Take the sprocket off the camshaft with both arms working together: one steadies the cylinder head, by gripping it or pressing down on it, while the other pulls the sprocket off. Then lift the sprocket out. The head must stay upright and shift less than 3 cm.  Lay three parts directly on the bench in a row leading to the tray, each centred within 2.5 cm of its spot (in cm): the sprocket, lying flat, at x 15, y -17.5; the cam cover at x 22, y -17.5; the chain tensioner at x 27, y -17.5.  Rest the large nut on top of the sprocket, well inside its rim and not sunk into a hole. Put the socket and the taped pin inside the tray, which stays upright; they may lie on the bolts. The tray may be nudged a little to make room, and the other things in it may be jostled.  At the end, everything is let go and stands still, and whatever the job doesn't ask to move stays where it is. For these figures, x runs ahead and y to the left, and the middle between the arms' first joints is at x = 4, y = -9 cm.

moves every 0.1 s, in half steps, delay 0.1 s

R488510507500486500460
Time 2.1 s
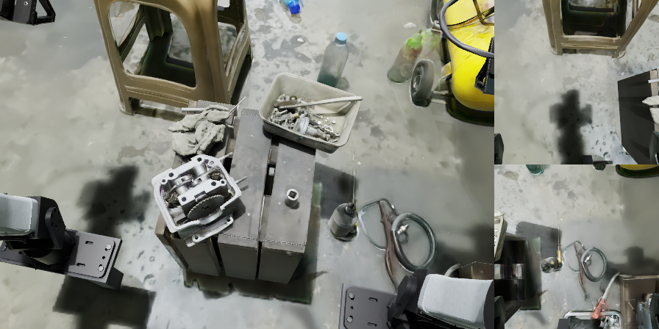C563 R591603337508589544599498486099 L417601366507588546599501483098

R476518514501474497460
R457534522499458498460
R442542526500450500474
R435544527500444500483
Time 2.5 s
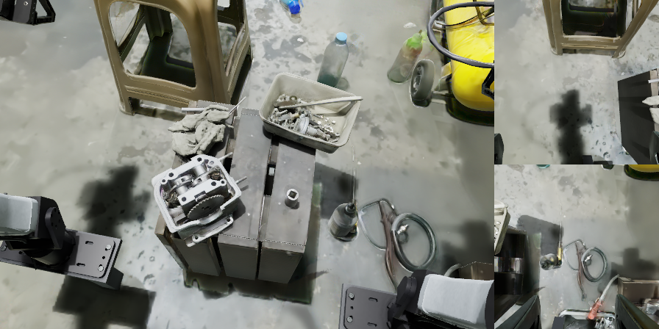C563 R588607338504590543600497497045 L417601366507588546599501483098

R433544527503444501495
R433544527503442501500
R433546527503442501500
R433548527501440502500
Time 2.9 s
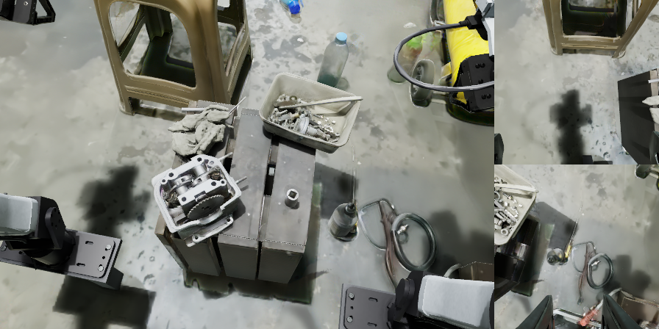C563 R579615341493591540597497523034 L417601366507588546599501483098

R433550527499440503500
R433552527499442503500
R430552524499442503500
R429552522500442504500
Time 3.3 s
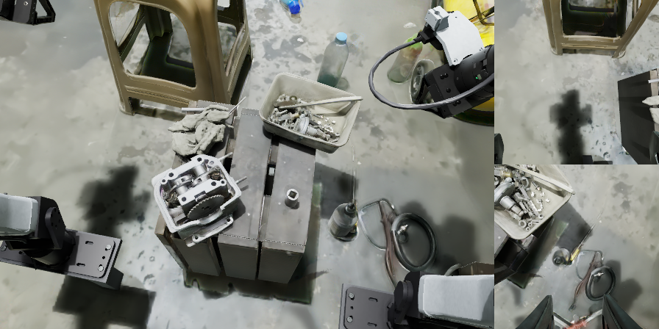C563 R568624346482593533585498552034 L417601366507588546599501483098

R431552522498440505500
R432552524498442505500
R433552525500442504500
R430556524500444504500
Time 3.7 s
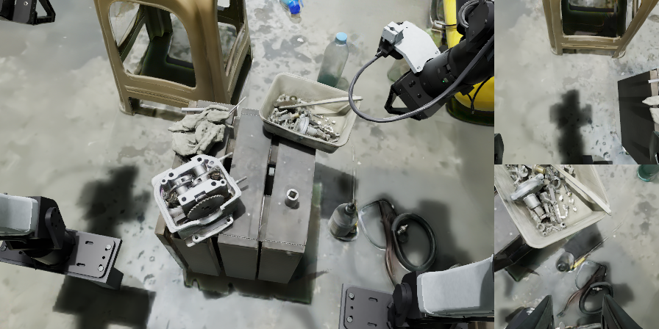C563 R559633350474593525568499574034 L417601366507588546599501483098

R429560522502446506500
R431562517502450506500
R434564514502452506500
R440558512502458506500
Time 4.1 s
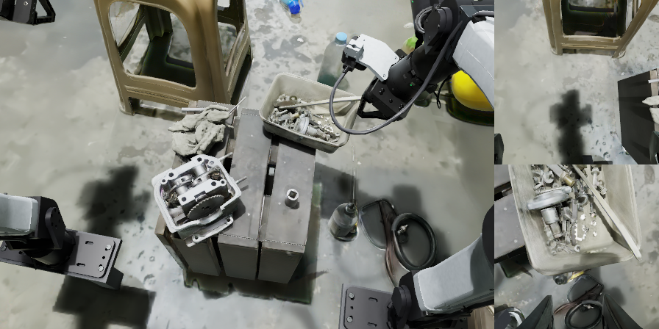C563 R551641353470593519550499587034 L417601366507588546599501483098

R445554509502462506500
R450550505500466506500
R453546502500468506500
R459542500499472507500
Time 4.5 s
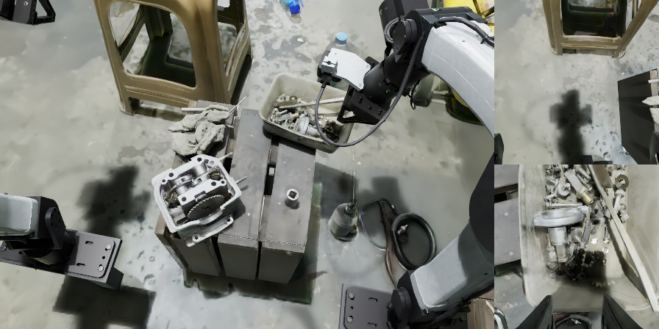C563 R543650356467593515532497595034 L417601366507588546599501483098

R462540496496476506500
R465536495496480506500
R467534492494482507500
R474524489494486507500
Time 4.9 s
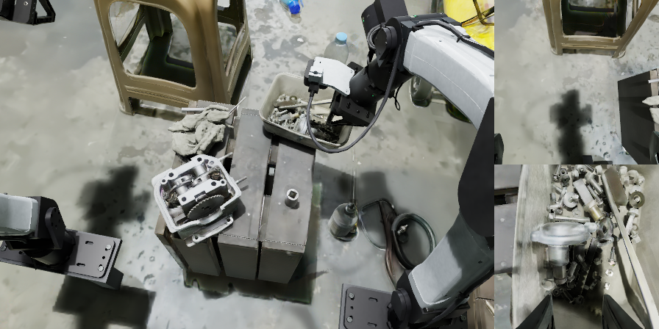C563 R540655357466593512524496597034 L417601366507588546599501483098

R476522488493488505500
R478522488493488505500
R479520487493490505500
R479520487492490506500
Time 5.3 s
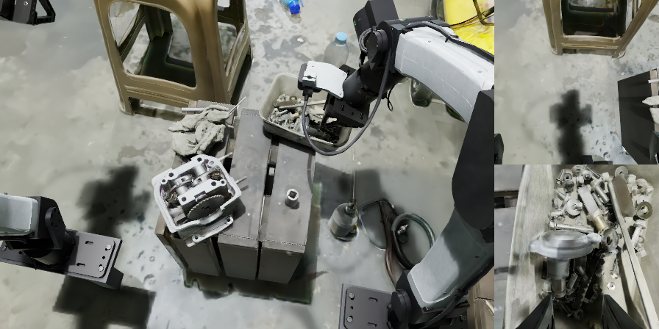C563 R538658358465593511520496598034 L417601366507588546599501483098

R481520486492490506500
R481518486492490506500
R481518486492492506500
R480516489492492506500
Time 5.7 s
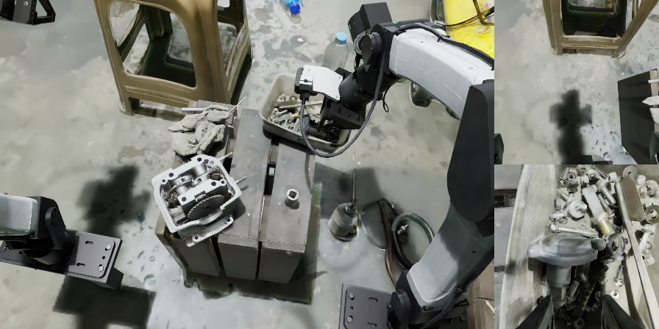C563 R537660358466593509518497598034 L417601366507588546599501483098

R482512488492494506500
R484510487492494506500
R485502489494496507500
R487500488496496506500
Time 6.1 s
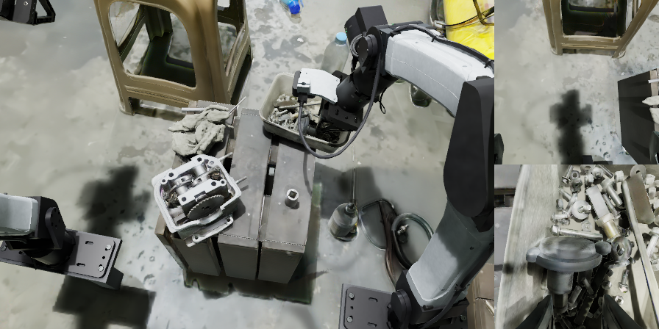C563 R537662358466594507517499599034 L417601366507588546599501483098

R487500488494496507500
R487500488494496507500
R488502487493496505500
R492502490495496504500
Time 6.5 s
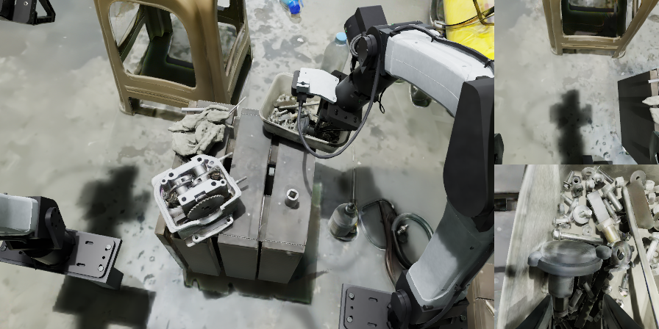C563 R535661358464593507515499599034 L417601366507588546599501483098

R495502493
hold
hold
hold
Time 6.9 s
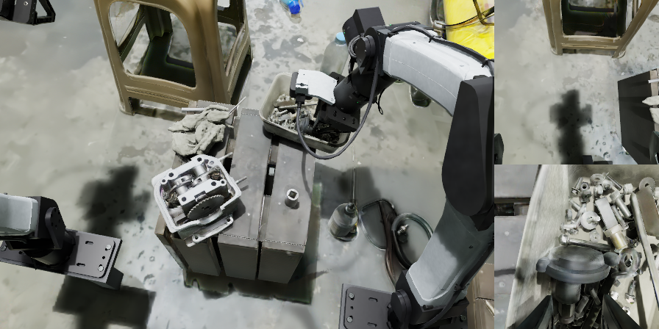C563 R534662357462593505514501599034 L417601366507588546599501483098

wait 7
R502506499
R501512497497498497500
R498518496
R497522497495498498500
R497514497
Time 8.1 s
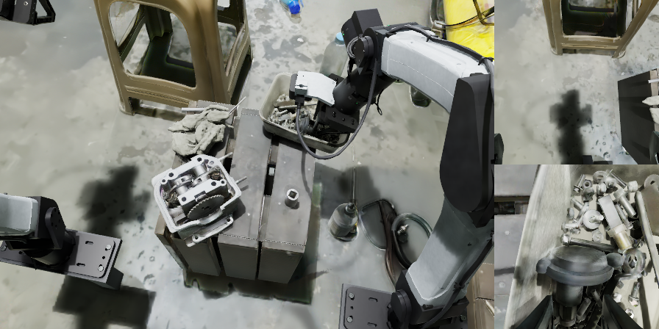C563 R534664356463593502514503599034 L417601366507588546599501483098

R496512500497498499500
R496512502499498498500
R494514502497498499500
R494514500497498499500
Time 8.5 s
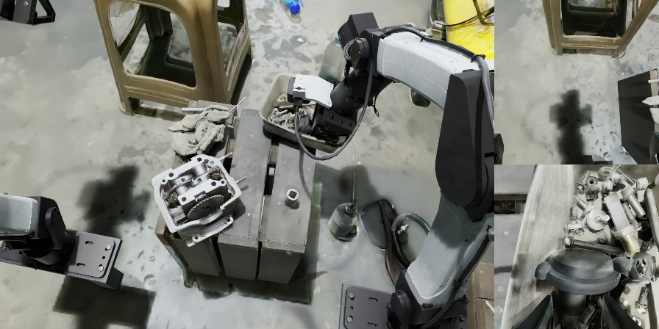C563 R534665356463593500513505599034 L417601366507588546599501483098

R494508502
R496502502
hold
hold
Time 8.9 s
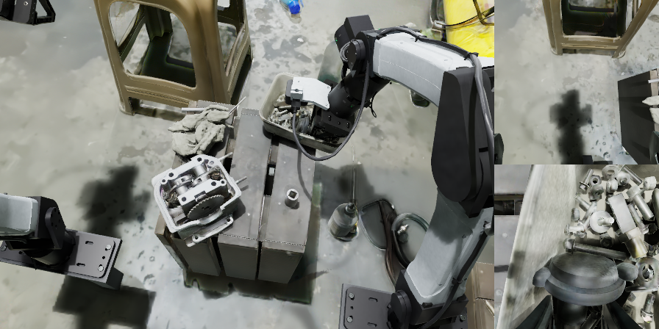C563 R533667356463593499512506599034 L417601366507588546599501483098

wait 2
R501500502502498499467
R501500502502498499467
R501500502502500499482
R501500502501500497482
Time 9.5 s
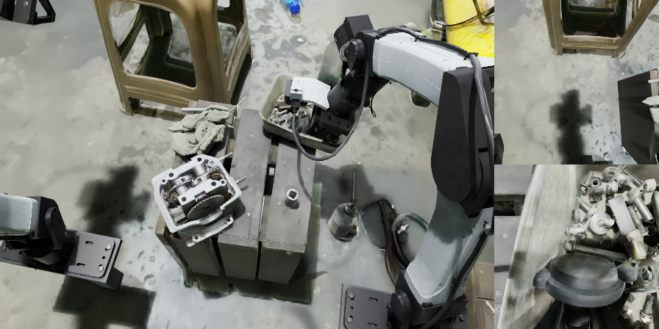C563 R533667356463593499512506599019 L417601366507588546599501483098

R501500502501500497482
hold
hold
hold
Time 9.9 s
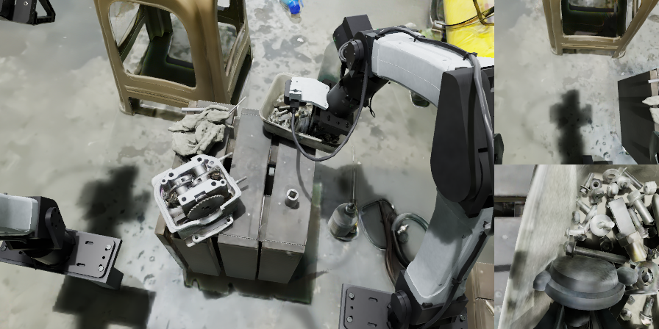C563 R533667356464593499511505599019 L417601366507588546599501483098

hold
hold
hold
hold
